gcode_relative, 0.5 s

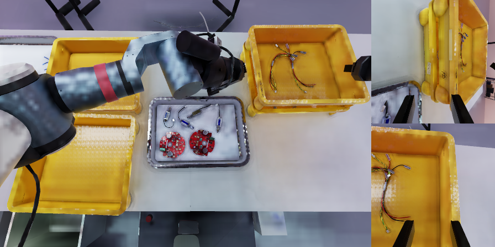R 443 -505 174, 58 -5 -82, 3 -100 8, 45. L 415 -131 152, 31 -67 -68, 1 -71 70, 44. Camera 130 17 611, 29 -1 -96, 1 -100 1

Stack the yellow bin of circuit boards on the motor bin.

T1 G91 G1 X-77.7 Y113.1 Z4.5 A1.4 B14.3 C-1.3 S45.4
T2 G91 G1 X-54.9 Y131.3 Z-6.7 A9.9 B-4.3 C0.5 S45.3
